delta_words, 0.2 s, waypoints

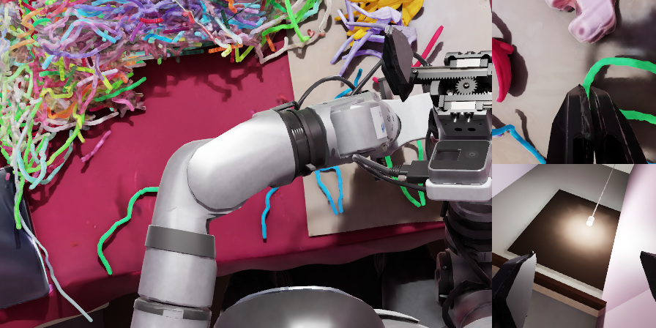R 82 516 137, -30 -89 36, 94 -34 -7, 78. L 74 904 124, 27 96 9, 20 4 -98, 3. Camera 940, -12 99 9, 99 12 0

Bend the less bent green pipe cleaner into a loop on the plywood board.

R left 2 down 1 tipright 1 open 1 L left 3 down 7 away 4 tipaway 1 tipleft 1 close 3
